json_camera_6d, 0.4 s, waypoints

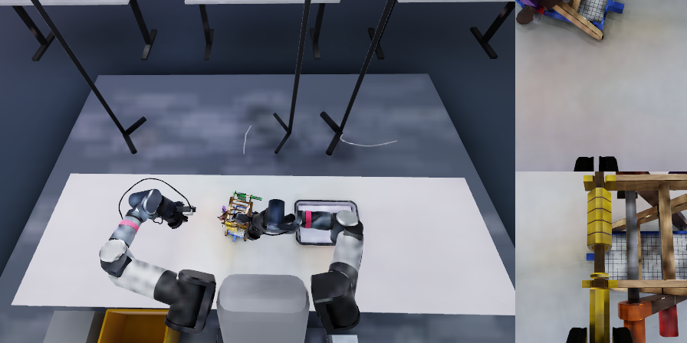R -39 267 1240, -45 37 82, 26 -82 51, 13. L -339 226 1255, 43 48 77, -1 85 -53, 0. Camera 1400, -1 -53 -85
{"right": {"position": [-0.039, 0.267, 1.240], "rotation": [-0.854, -0.443, -0.271, 0.262, -0.819, 0.511], "gripper": 0.013}, "left": {"position": [-0.339, 0.226, 1.255], "rotation": [0.901, -0.224, -0.371, -0.005, 0.851, -0.526], "gripper": 0.000}}

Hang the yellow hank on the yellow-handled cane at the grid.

{"right": {"position": [-0.041, 0.268, 1.241], "rotation": [-0.849, -0.443, -0.287, 0.259, -0.823, 0.505], "gripper": 0.000}, "left": {"position": [-0.339, 0.226, 1.255], "rotation": [0.901, -0.223, -0.371, -0.006, 0.851, -0.525], "gripper": 0.000}}
